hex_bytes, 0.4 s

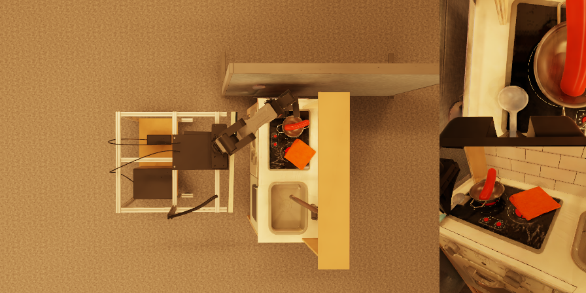R 284 1992 135, 28 96 -1, 10 -4 -99, 8. Camera 2009, 3 100 -1, 100 -3 0

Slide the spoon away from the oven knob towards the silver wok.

8197F081381882C802FD7
